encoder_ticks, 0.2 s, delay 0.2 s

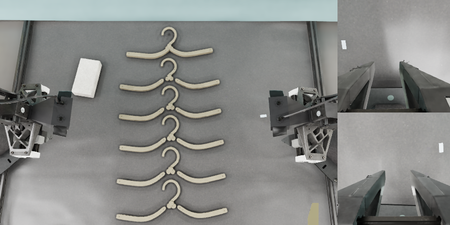R joints 3 -36 57 0 57 0, 1 -273 139, -2 24 -97, 100 0 -2, 25. L joints 0 -35 53 0 63 0, -1 270 134, 0 -16 -99, -100 1 0, 25. Camera -154 -12 818, 28 1 -96, 2 -100 0
2082,1635,2702,2044,2694,2048,25,2046,1648,2652,2050,2760,2045,25

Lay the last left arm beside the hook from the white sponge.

2087,1664,2700,2043,2689,2054,26,2046,1648,2652,2050,2760,2045,26
